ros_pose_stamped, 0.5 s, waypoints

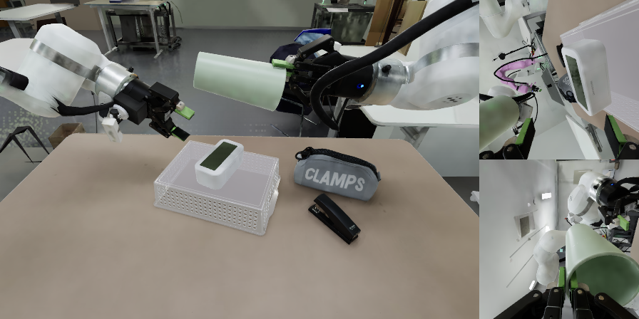R 486 -63 336, -2 99 14, -1 14 -99, 4. L 522 121 178, -30 -87 -40, 37 28 -88, 83. Camera 20 10 484, 78 -1 -62, 0 -100 2
right_pose: {position: {x: 0.4857, y: -0.0627, z: 0.3356}, orientation: {x: -0.656, y: -0.005, z: 0.008, w: 0.755}}
right_gripper: {position: 0.0044}
left_pose: {position: {x: 0.5223, y: 0.1206, z: 0.1777}, orientation: {x: -0.247, y: -0.799, z: 0.548, w: 0.019}}
left_gripper: {position: 0.0829}

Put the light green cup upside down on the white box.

right_pose: {position: {x: 0.4858, y: -0.0626, z: 0.3356}, orientation: {x: -0.656, y: -0.005, z: 0.008, w: 0.755}}
right_gripper: {position: 0.0000}
left_pose: {position: {x: 0.4834, y: 0.1348, z: 0.3379}, orientation: {x: -0.290, y: -0.721, z: 0.580, w: -0.243}}
left_gripper: {position: 0.0826}
